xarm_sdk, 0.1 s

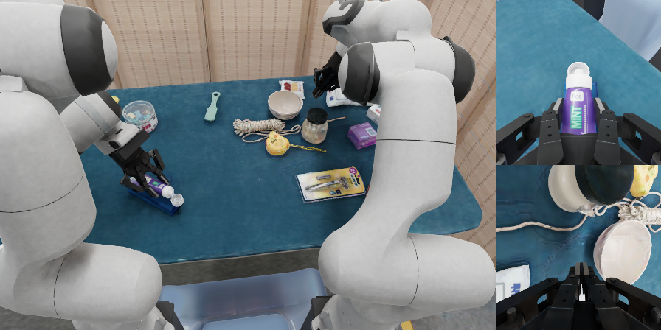R 717 -274 86, -5 45 -89, -7 89 45, 1. L 359 224 69, -35 -54 -76, -84 54 0, 36. Camera -200 0 871, 62 -3 -79, -4 -100 0
right.set_servo_cartesian([717.4, -274.4, 86.4, 153.0, -0.5, -175.0])
right.set_gripper_position(13)
left.set_servo_cartesian([359.0, 223.6, 68.7, 179.9, -40.2, -122.7])
left.set_gripper_position(358)

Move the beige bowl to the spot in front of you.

right.set_servo_cartesian([715.7, -266.6, 88.6, 153.0, -0.5, -175.0])
right.set_gripper_position(381)
left.set_servo_cartesian([359.3, 223.6, 68.7, 179.9, -40.3, -122.7])
left.set_gripper_position(4)
